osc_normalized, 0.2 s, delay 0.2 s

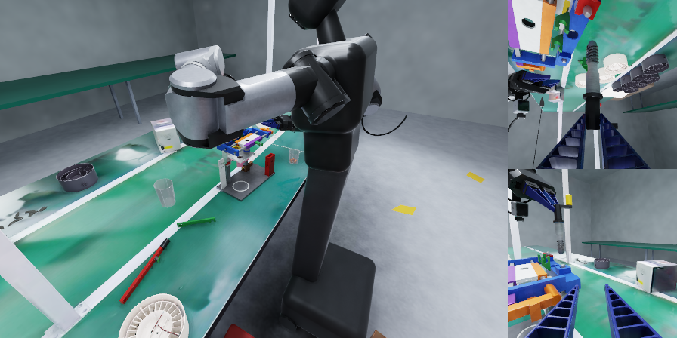R 306 -129 229, 66 72 22, 74 -67 2, 34. L 361 68 355, 25 -67 -70, 95 32 4, 19. Camera -163 769 644, 41 -72 -56, -87 -50 0

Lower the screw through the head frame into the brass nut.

[0.000, 0.000, 0.000, 0.000, 0.000, 0.000, 0.36, -0.031, -0.019, -0.003, -0.003, 0.002, -0.002, 1.00]
